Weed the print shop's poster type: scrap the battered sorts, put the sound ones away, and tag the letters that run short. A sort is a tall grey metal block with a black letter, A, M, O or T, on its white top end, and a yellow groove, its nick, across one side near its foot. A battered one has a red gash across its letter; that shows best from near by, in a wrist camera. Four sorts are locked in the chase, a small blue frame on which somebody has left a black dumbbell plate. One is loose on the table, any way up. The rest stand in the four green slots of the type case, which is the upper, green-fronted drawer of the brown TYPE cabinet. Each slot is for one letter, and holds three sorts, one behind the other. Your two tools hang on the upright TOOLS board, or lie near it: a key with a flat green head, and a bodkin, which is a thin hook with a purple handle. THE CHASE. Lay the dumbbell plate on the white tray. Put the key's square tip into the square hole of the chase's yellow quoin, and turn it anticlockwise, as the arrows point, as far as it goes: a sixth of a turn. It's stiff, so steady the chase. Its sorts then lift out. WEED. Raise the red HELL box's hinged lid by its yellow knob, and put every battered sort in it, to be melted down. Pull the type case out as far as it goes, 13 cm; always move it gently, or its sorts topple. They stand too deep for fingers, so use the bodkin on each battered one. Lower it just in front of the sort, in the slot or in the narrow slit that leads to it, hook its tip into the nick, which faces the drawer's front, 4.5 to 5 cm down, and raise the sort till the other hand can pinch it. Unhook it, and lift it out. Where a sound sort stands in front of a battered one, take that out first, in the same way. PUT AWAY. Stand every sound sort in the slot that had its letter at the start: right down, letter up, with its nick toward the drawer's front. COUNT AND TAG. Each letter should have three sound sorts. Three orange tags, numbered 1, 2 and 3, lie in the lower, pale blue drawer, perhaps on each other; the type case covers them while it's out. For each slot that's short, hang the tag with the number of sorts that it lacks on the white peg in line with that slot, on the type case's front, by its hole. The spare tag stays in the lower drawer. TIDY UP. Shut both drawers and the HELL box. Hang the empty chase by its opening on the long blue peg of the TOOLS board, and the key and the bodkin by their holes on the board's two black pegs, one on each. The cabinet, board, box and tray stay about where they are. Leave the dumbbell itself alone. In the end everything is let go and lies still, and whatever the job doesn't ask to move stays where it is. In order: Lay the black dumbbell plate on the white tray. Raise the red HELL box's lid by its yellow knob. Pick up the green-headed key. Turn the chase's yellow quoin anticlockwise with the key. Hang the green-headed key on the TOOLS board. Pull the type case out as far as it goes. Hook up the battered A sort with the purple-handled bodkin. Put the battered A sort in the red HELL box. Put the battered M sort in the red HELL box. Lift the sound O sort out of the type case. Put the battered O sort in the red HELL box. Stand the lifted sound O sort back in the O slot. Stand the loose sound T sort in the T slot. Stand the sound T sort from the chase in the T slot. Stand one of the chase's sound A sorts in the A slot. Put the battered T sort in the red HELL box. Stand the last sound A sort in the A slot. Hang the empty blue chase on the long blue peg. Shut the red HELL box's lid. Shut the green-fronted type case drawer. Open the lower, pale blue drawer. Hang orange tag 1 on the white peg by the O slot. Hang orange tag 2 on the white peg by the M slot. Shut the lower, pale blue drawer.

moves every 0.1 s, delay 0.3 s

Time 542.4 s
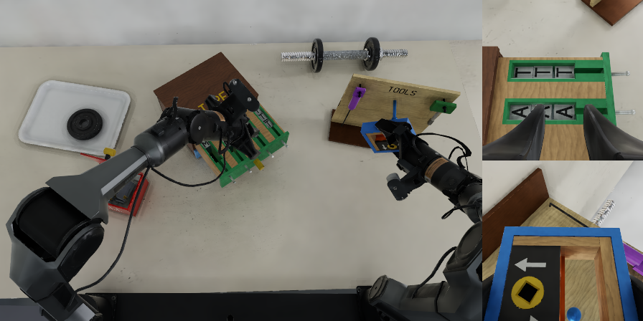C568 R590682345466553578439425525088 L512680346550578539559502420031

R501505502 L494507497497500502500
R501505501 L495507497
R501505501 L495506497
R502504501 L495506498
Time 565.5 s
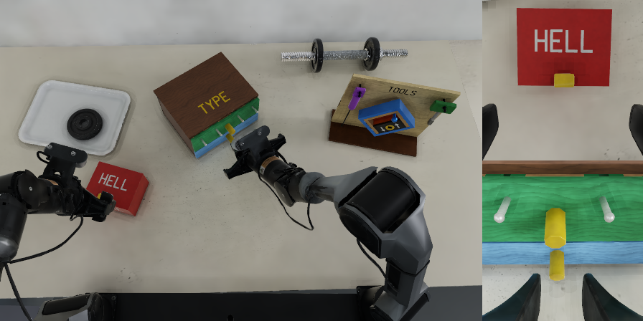C568 R505705348451556567581500559031 L428681303507597524596500473103

R497502496
R498502497
R498501498
R499501499
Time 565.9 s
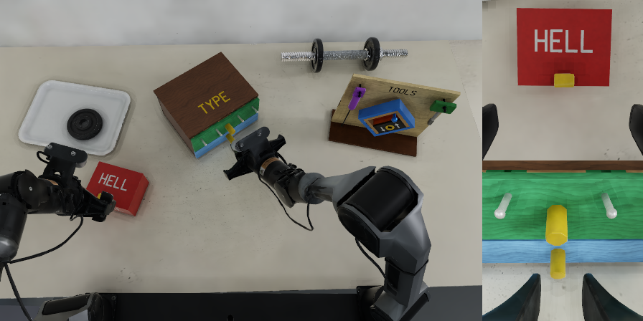C568 R505706347451556567580500560031 L428681303507597524596500473103

hold
hold
hold
hold
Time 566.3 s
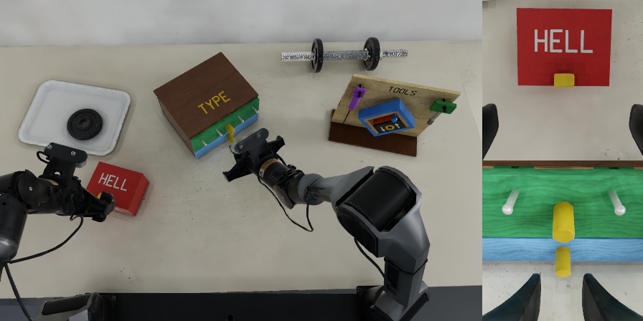C568 R504706347450555567580500560031 L428681303507597524596500473103

R499503505
R498506509
R495508514
R491507518
R491505519
R492503518
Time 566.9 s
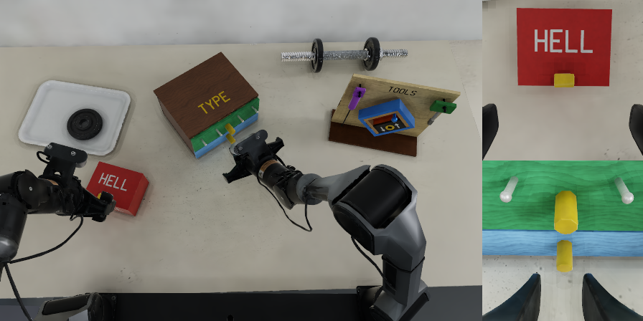C568 R503709347450557565579500561031 L428681303507597524596500473103

R494501515
R496501513
R499500510
R500498507
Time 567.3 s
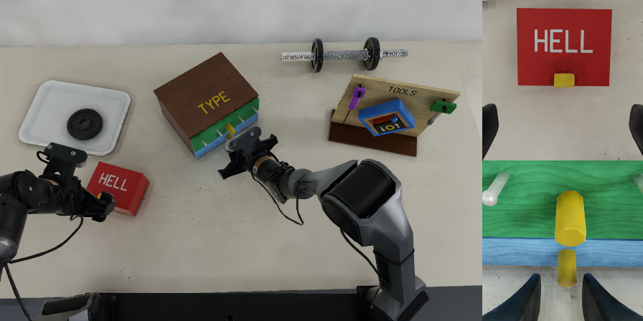C568 R500712351450556566579500561031 L428681303507597524596500473103

R501497506
R501497506
R501497506500501500475
R501497506500501500475
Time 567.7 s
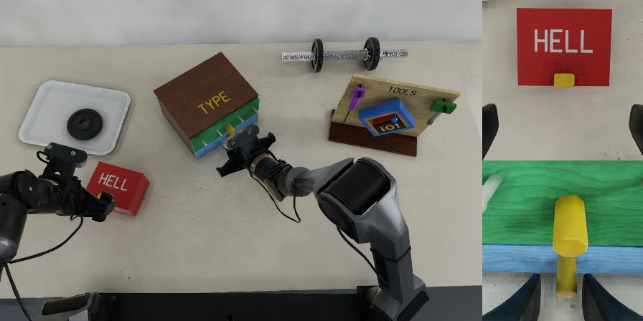C568 R500713352450556566579500561031 L428681303507597524596500473103

R501498504500501500488
R499498502500501500494
R499498502500501500494
R499498502500501500494
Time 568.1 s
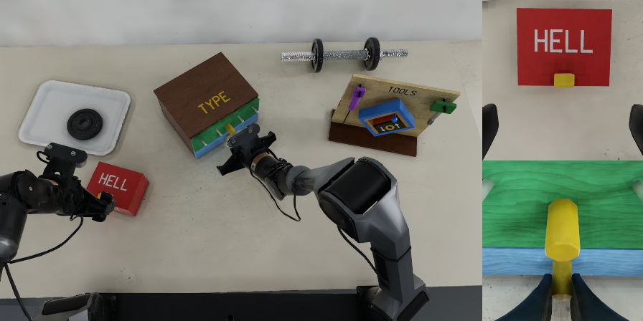C568 R500712353450556566580500561014 L428681303507597524596500473103

R502499495
R505499488500500500490
R512500479
R519500470
R523500464
R524500463
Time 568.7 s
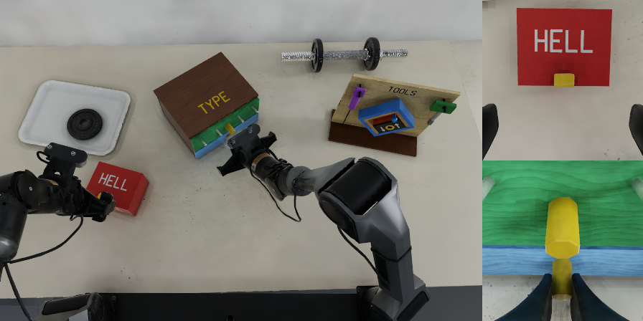C568 R501712351450556566580500560014 L428681303507597524596500473103

R524500464
R522500467
R516500475
R514499478
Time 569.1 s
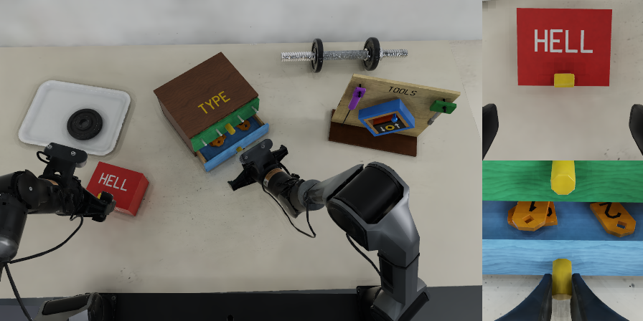C568 R509712341450556566580500560014 L428681303507597524596500473103

R512499480
R512499481
R508499486
R507499488
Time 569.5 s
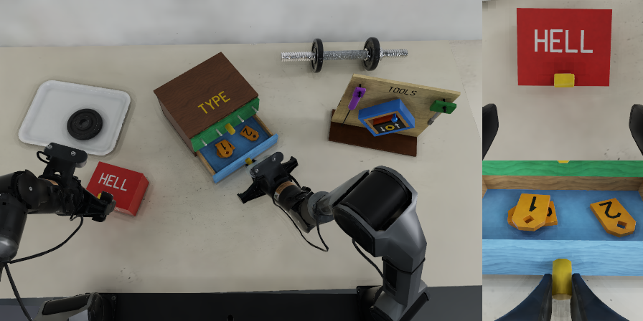C568 R514712334450556566580500560014 L428681303507597524596500473103

R507499488
R507499487
R507499488
R507499489
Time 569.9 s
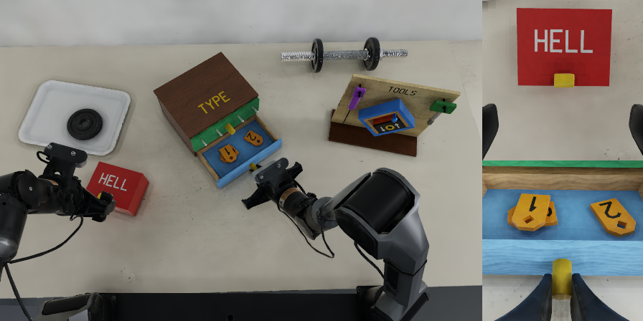C568 R516712331450556566580500560014 L428681303507597524596500473103

R506499489
R506499489
R505499491
R504499492
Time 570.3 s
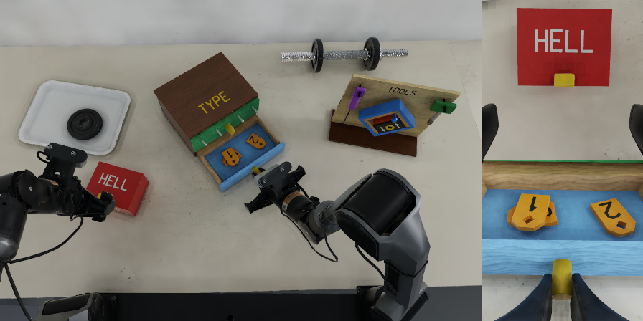C568 R517712329450556566580500560014 L428681303507597524596500473103

R503499493
R503499494
R503499494
R503499494
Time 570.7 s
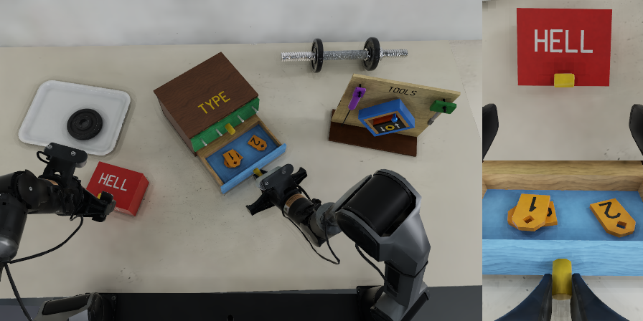C568 R518712329450556566580500560014 L428681303507597524596500473103

R501498496
R500498498
hold
hold
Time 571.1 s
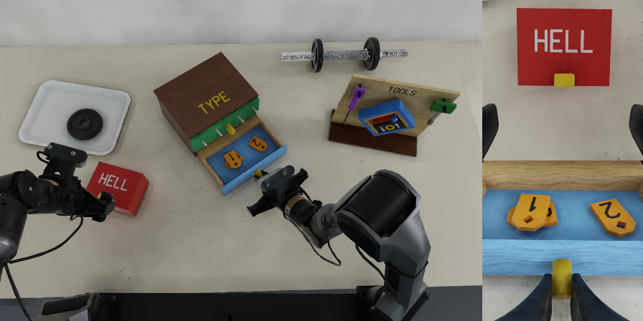C568 R518712327450556567580500560014 L428681303507597524596500473103

hold
R500499500499499500519
R500499500500499500519
R500500500500500500513
R501503500
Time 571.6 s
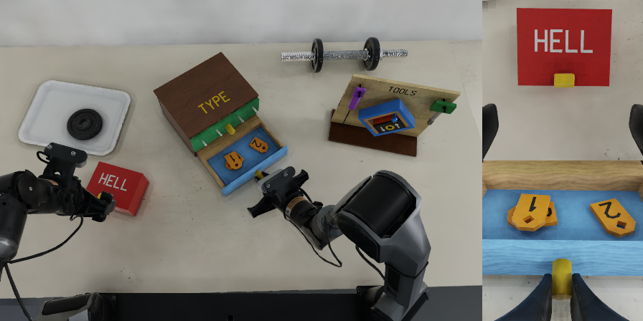C568 R519712327450556567580500560019 L428681303507597524596500473103

R501503500
R501502500
R501502500
R505497493
R509492485
R508478485497500500500
R505467489494501500500
